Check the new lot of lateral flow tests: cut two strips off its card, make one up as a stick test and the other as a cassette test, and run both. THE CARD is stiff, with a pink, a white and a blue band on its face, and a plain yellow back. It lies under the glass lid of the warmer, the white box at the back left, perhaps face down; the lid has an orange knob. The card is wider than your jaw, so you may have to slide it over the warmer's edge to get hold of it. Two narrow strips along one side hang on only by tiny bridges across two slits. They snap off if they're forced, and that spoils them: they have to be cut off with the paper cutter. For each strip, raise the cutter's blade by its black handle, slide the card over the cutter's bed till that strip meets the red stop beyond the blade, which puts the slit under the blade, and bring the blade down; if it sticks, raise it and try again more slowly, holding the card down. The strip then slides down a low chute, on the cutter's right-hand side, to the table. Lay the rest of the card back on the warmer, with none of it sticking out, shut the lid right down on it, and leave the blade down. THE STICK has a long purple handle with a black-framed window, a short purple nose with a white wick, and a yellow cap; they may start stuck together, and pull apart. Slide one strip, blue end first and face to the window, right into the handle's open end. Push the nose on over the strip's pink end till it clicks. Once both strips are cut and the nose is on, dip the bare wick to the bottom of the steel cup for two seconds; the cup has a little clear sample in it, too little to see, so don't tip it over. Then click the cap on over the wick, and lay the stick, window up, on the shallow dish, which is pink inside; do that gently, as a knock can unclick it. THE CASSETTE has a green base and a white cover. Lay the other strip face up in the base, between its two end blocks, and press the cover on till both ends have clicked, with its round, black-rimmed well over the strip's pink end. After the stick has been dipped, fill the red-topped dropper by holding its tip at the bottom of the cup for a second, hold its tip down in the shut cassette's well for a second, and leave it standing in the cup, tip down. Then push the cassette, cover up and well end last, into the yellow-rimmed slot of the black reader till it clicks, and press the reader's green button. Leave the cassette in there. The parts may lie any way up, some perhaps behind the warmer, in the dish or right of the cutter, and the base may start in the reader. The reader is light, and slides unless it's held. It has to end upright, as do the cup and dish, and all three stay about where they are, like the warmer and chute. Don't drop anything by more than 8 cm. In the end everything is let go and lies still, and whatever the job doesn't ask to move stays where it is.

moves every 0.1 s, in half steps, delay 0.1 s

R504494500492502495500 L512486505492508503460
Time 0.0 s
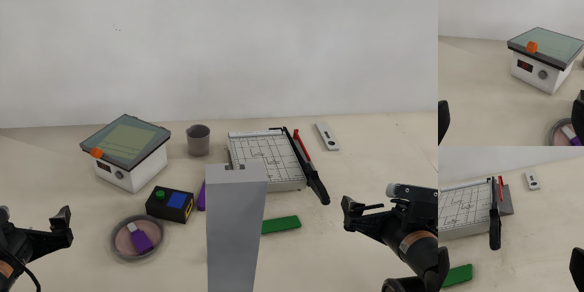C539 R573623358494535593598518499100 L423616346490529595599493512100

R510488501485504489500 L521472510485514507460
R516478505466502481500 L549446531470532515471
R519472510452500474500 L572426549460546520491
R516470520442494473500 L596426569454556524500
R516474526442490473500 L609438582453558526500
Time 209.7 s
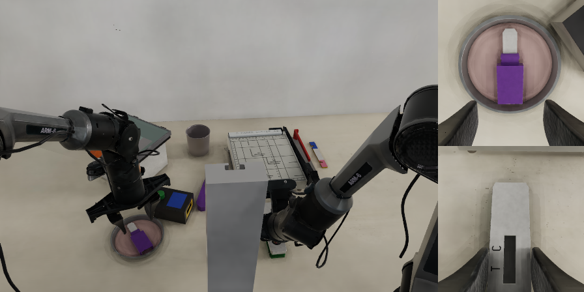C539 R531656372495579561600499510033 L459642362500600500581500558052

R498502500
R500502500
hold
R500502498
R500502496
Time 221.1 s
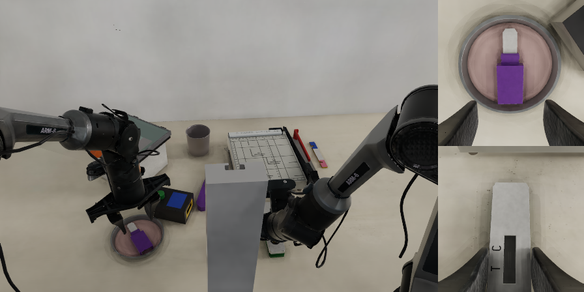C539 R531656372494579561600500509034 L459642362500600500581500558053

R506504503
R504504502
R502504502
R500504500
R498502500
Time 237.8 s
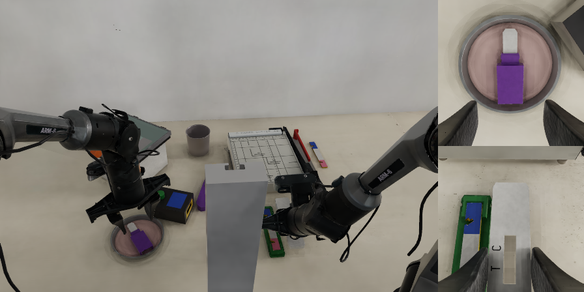C539 R540653373494579562600500510034 L459642362500600500581500558053

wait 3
R488498499
R480500500
R460502498
R444504499
R454508502
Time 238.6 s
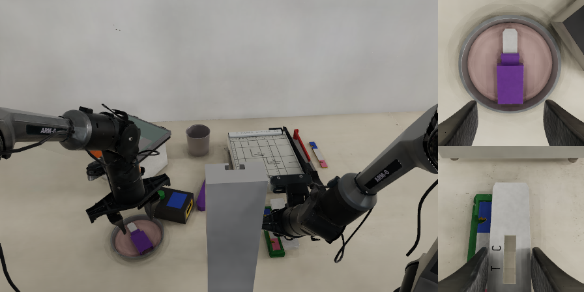C539 R535653372492579561599502510034 L459642362500600500581500558053

R472514503
R489514505
R495510506
R495504506
R495500506
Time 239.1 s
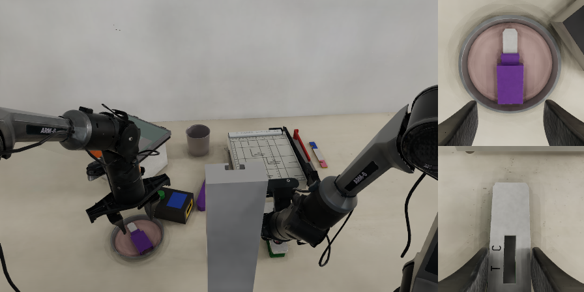C539 R532656371494579560600501509034 L459642362500600500581500558053

R495498506
R497498506
R497498508
R497498508
R497498508
R497498508
R497500506
R497500506
R497498506
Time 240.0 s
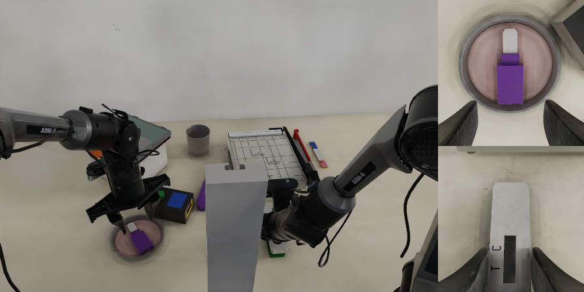C539 R532656371494579561600501509034 L459642362500600500581500558053

R497498506
R498498504
R500500504
R500498504
R500500504
R500500504
R500500504
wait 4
R498500502
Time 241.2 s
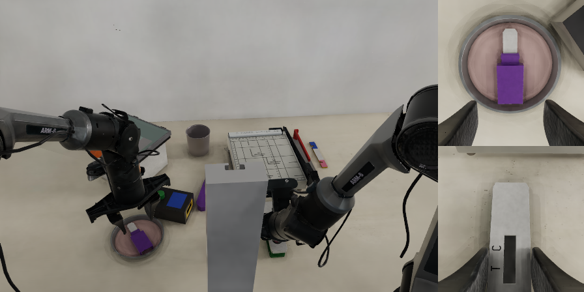C539 R531656372494579561600500510034 L459642362500600500581500558053

R498502502
R498504502
R498504500
hold
R500502500
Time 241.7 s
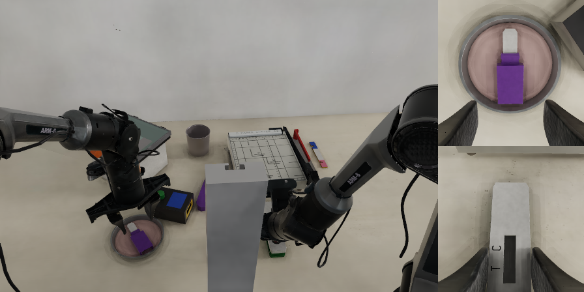C539 R531656372494579562600500509034 L459642362500600500581500558053

R500504498
hold
R502502496
R503502492
R505502494
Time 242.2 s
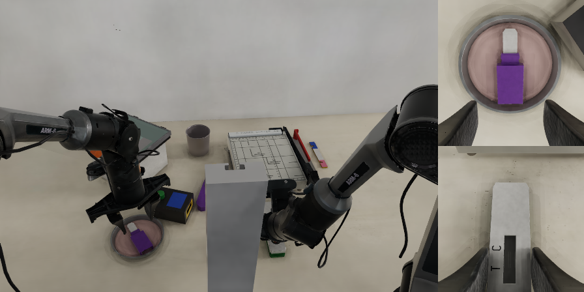C539 R531657372494578562600501509034 L459642362500600500581500558053

R508504497
R508504499
R508504499
R506504499
R504506498
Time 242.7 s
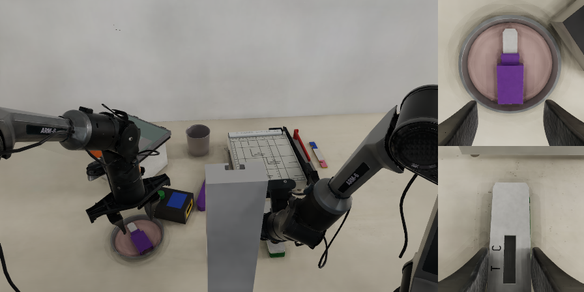C539 R530656372493578562599501510034 L459642362500600500581500558053

R502506498
R500504496
R501504494
R503504492
R505506492
R507508495
R509508495
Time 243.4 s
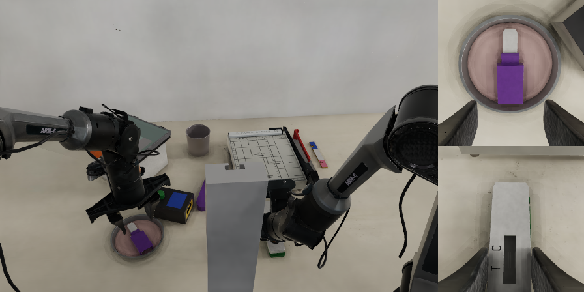C539 R530657373493578562599501510034 L459642362500600500581500558053

R509508495
R507508493
R507508493
R509508493
R509508493
R509510493
R509508493
R509508493
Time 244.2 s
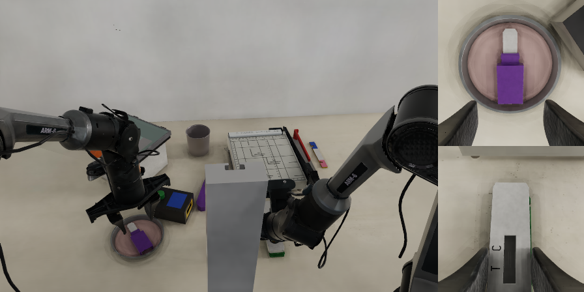C539 R530656373493578563599501510034 L459642362500600500581500558053

R509510493
R509510493
R509508493
R509510493
R509508493
R509508493
R509510491
R509510491
R509510493
R509508493
R509508493
R509510493
R509510493
R509508491
R509510491
R509510493
R509508493
R509510493
R509510491
R509508491
R509504493
R509500495
R507492495
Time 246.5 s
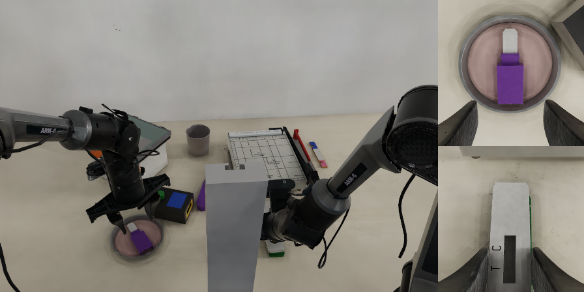C539 R530656373493577563599501510034 L459642362500600500581500558053

R502482496498500500490
R498474500
R494472501500500504490
R496482500
R500492496
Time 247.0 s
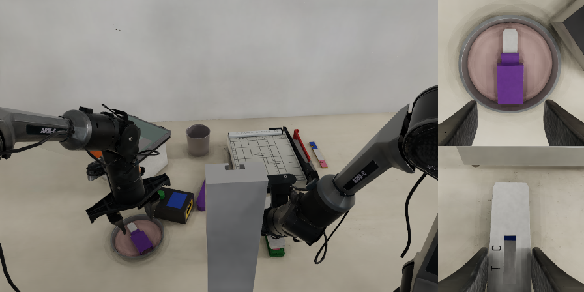C539 R530653373494577563600500510034 L459642362500600500581500558053

R522498496
R543500496496500500490
R551504495
R549506492
R535504493
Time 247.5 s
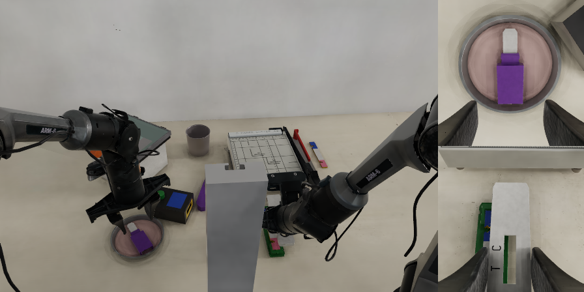C539 R536652374495577563600499509034 L459642362500600500581500558053

R523504492
R513502493
R507502493
R505502492
R503502490
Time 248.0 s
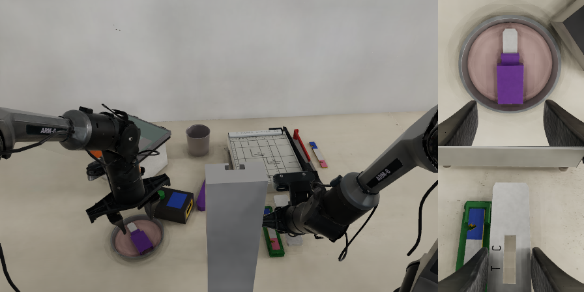C539 R540652374494577563600499510034 L459642362500600500581500558053

R503504490
R505504490
R503502492
R503502492
R503502492
R503502492
R503502492
R503502492
R503504492
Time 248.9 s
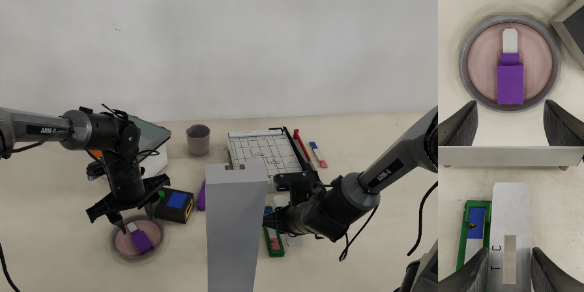C539 R540652374494577563600500510034 L459642362500600500581500558053

R505502494
R502502498
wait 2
R494502499
R488502499
R472504497
R458504498
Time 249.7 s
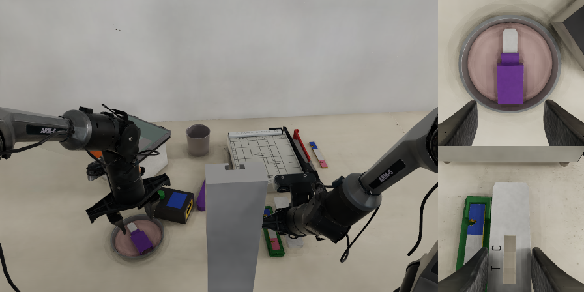C539 R539653373493578562600501510034 L459642362500600500581500558053

R452506500
R456508502
R472510503
R486512505
R494510503
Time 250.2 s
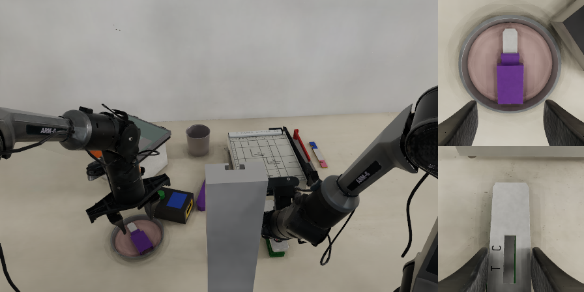C539 R532655372493579561599501510034 L459642362500600500581500558053

R494506503
R493502505
R495500506
R495498506
R495498506
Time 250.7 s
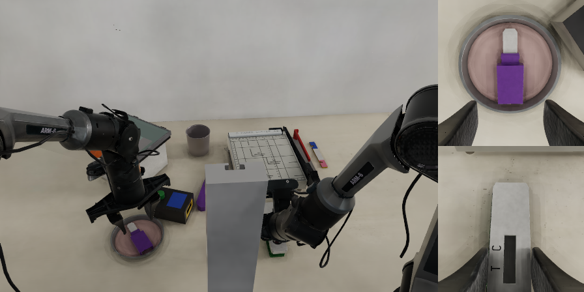C539 R532656372494579561600501509034 L459642362500600500581500558053

R495498506
R495498506
R495498506
R495500506
R495498506
R496498504
R496498504
R496498504
R496498504
R496498504
R496498504
R498498502
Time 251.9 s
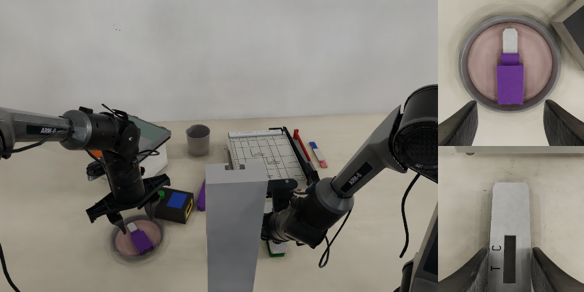C539 R532656372494578562600500509034 L459642362500600500581500558053

hold
hold
hold
R498502500
R496504500
R498504500
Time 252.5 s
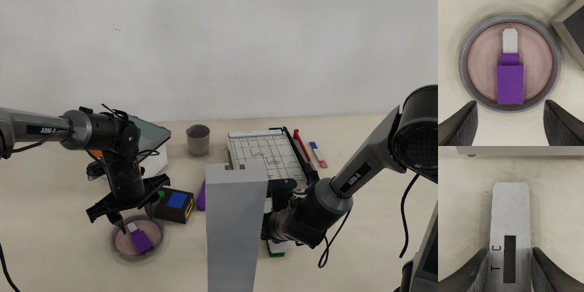C539 R531656372494578562600500510034 L459642362500600500581500558053

hold
R500502500
R500504500
R500506500
R500506500
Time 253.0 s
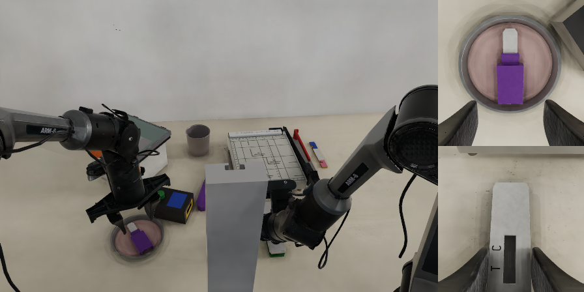C539 R531657372494578562600500510034 L459642362500600500581500558053

R500506500
R502506498
R502506498
R502506496
R502506496
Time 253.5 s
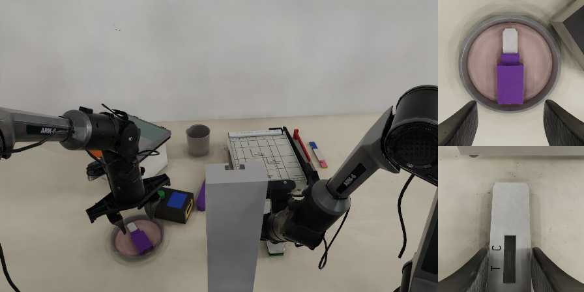C539 R531657373493577563600501510034 L459642362500600500581500558053

R502504496
R502504496
R502504496
R502504496
R502504496
R502504496
R502504496
R502504496
R502504496
R502504498
R502504496
R502504496
R502504496
R502504496
R502504498
R502504496
R502504498
R502504496
R502504498
R502504498
R502504496
R502504498
R505508494496500498490
R507510493494500497490
R509520487490500497490
R512528479488500495490
R514534473485500493490
R519542468481500492490
R519542466481500492490
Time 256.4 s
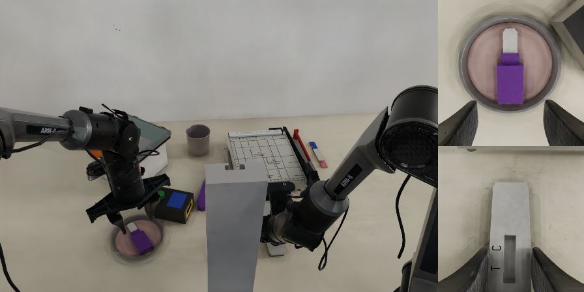C539 R531658372494578562600499510034 L459642362500600500581500558053

R524548462479500492490
R522546462479500492490
R521544464479500492490
R519540466481500492490
R517540465480500494490
R515534471482500494490
R512528475484500497490
R508518483490500497490
R505512490494500499490
R500506496496500500490
R500500502498500502490
R496498502
R496498502500500502490
R496498502
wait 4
R498498502500500502520
R498498500500500502520
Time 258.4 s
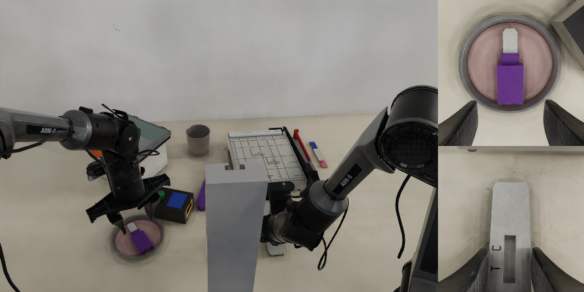C539 R531658372494578562599499510035 L459642362500600500581500558053

R498498500500500502517
hold
hold
hold
hold
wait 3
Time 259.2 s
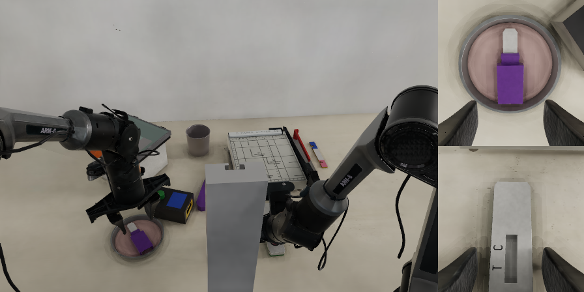C539 R530658372494578562599500510052 L459642362500600500581500558053

hold
R500486502
R500474500
R502460500
R504452498
R497454510497498506500
R488458521497496514500
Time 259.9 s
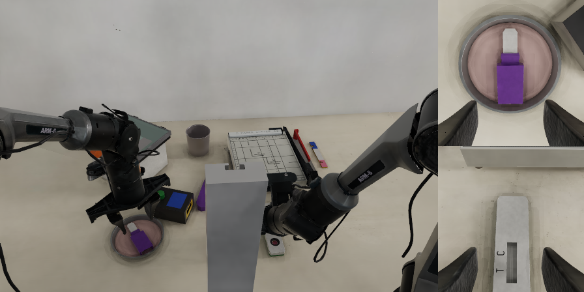C539 R530651373493578563599502510052 L459642362500600500581500558053

R488432545501488530500
R488402563506484545500
R515378562512478541500
R538372550515476532500
R556392523513478515500
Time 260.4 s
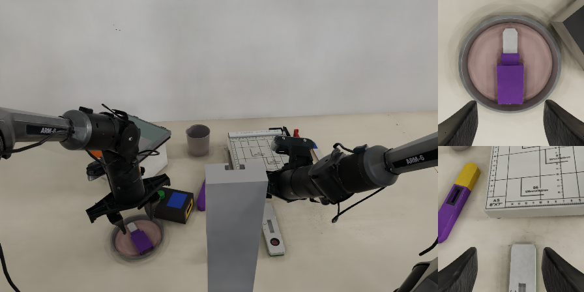C539 R531633384470571564595526516052 L459642362500600500581500558053

R554430503508484501500
R573440489505488490500
R603452471500496480500
R624454459496500474500
R630472439489508467500
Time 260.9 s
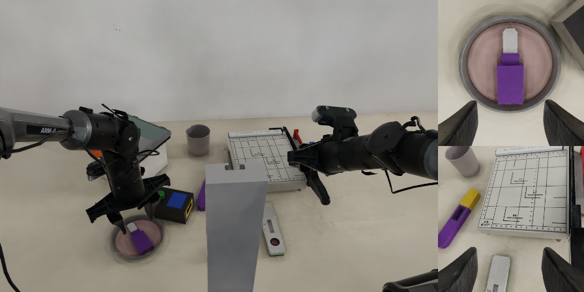C539 R548617384466567566594524524052 L459642362500600500581500558053

R631484430483514464500
R615494428481516466500
R601498431481518470500
R569498448486514479500
R545498464491512487500
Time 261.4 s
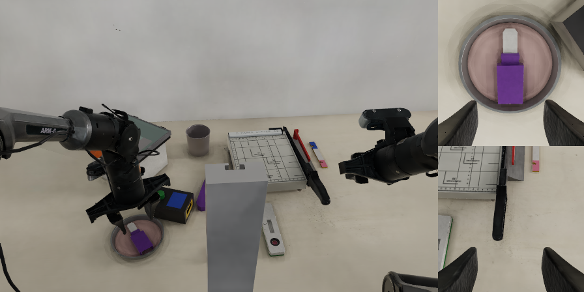C539 R572614370489579560599504513052 L459642362500600500581500558053

R522498484497506494500
R509496495
R502496500
R500496502
R500496502
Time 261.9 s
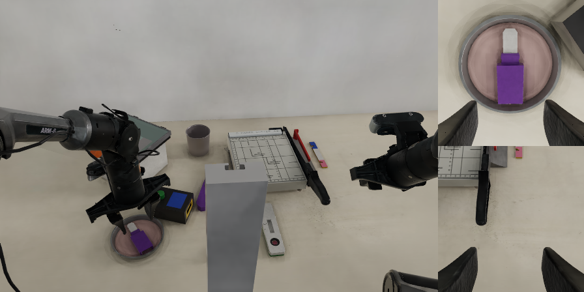C539 R577615367494581558600500510052 L459642362500600500581500558053

R500496502
R498496502
R498496504
R498496504
R498496504
R498496504
R498496504
R498496504
R498496504
R498496504
R498496504
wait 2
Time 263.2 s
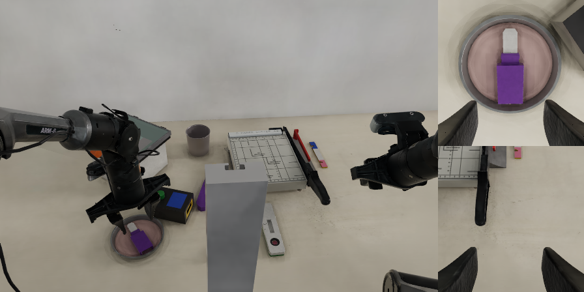C539 R577614367495581558600500509052 L459642362500600500581500558053

hold
L500518498
L502536496
L503570494
L506594497
L506584499
L506562501
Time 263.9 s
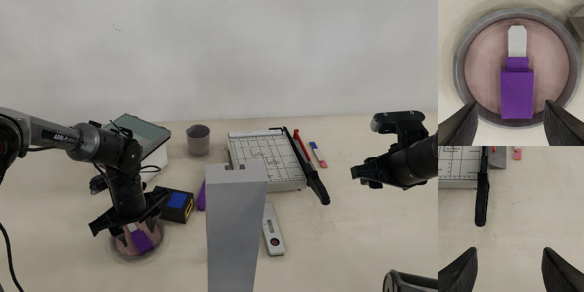C539 R577614367495581558600500509052 L458652361499600498582501558053

L506536503
L506524503
L504514500
L504508498
L504506498
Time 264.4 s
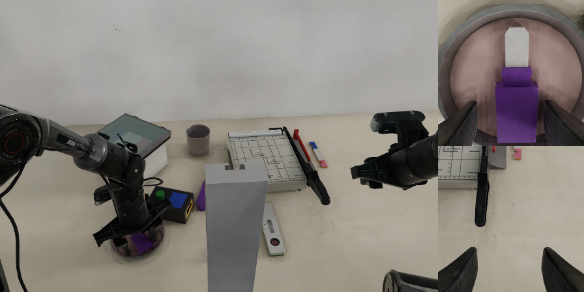C539 R577614367495581558600500509052 L459659361500600499582500558053

L504506498
L504506498
L504506498
L502506498
L502504498
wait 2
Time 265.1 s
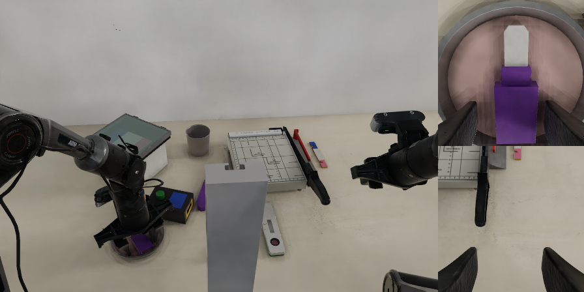C539 R577614367495581558600500509052 L459659361500600499582500558053

hold
L502500500500502500460
L504500502498502500460
L504500502500500500462
L504500502500500500471
L504500502500500500471
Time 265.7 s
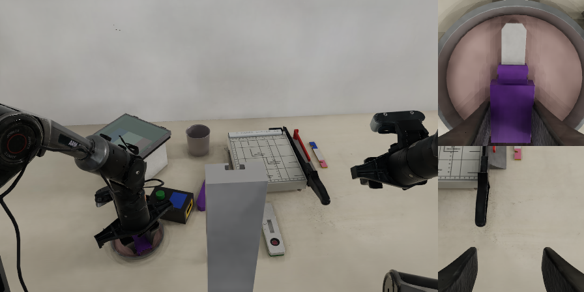C539 R577614367495581558600500509052 L459659361500600499582500558031

L502500502500502500471
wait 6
L502486502
L502470502
L500438500
L500408498
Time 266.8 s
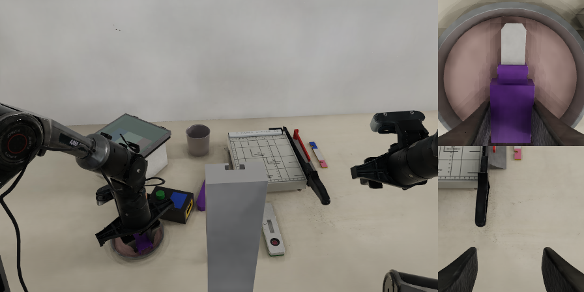C539 R577614367495581558600500509052 L460658361500600499582500558031

L500422498
L498452498
L503480484500524500490
L508490473500548500490
L513492463502568500490
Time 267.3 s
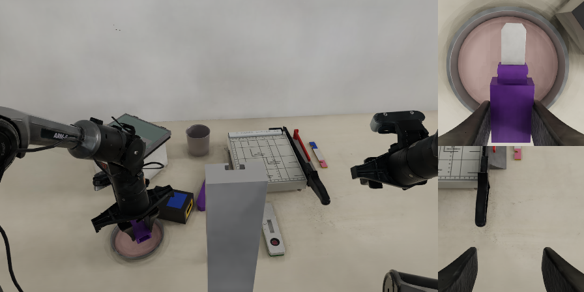C539 R577614367495581558600500509052 L461648361500600499585500552031

L514496457500576502490
L514496459502578500490
L514496461502578500490
L514496461502580498490
L518496461504580498490
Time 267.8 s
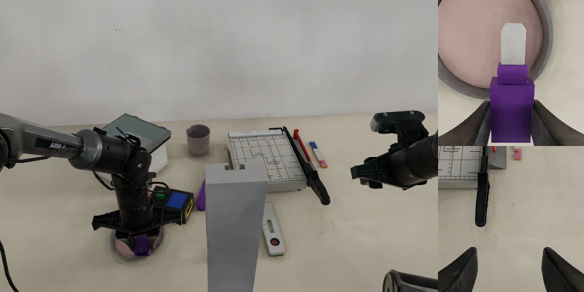C539 R577614367495581558600500509052 L463649352498600497600502502031

L517496463504580496490
L517498463504578496490
L517500463504578498490
L517500463504578498490
L517508463502578496490
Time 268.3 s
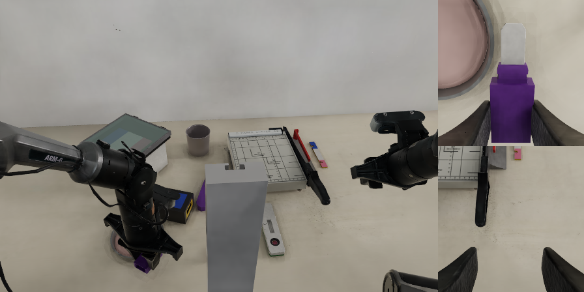C539 R577614367495581558600500509052 L467650344498600498586501449031

L515516465502578496490
L510534477504552496490
L507548487502528498490
L503544494502508498490
L500532498
